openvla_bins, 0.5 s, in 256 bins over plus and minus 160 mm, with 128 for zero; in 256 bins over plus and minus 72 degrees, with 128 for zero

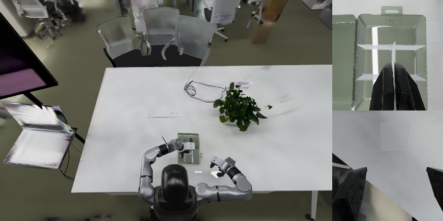R 352 392 1051, 1 56 83, 65 -63 42, 66. L 155 287 1117, 55 48 68, -5 83 -55, 1. Camera 1192, -2 -55 -83

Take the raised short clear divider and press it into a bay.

128 128 128 128 128 128 208 129 128 129 128 127 128 0
